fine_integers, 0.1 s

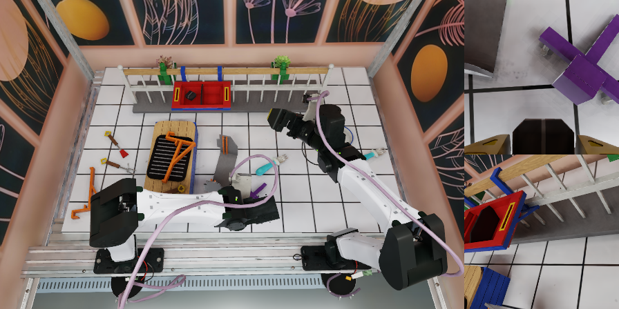R 360 -160 223, 80 47 -38, 22 -81 -55, 93. L 141 -25 84, 50 -8 -86, -9 -100 4, 31. Camera -164 1 945, 48 0 -88, -1 -100 0
35981,-15957,22334,-21946,1084,-12345,9294,14103,-2539,8448,29717,-1135,7999,3091

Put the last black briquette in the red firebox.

35971,-15958,22315,-21958,1087,-12331,9298,16615,-1402,16042,28977,-1846,8829,1776
